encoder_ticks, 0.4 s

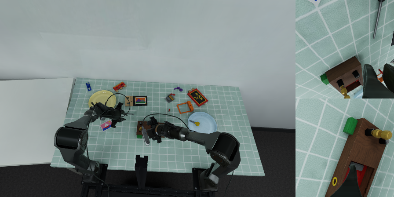R joints 57 96 -51 -19 20 -47, 231 11 93, 36 37 -86, 81 34 48, 58. L joints -5 90 -42 -52 37 -35, 301 170 91, 27 -49 -83, 87 -25 43, 20. Camera -141 30 1025, 53 1 -85, 6 -100 3
2692,3138,1464,1828,2278,1514,58,1996,3071,1568,1451,2470,1646,20

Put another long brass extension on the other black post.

2692,3138,1464,1828,2278,1514,59,2021,3053,1579,1521,2319,1780,19
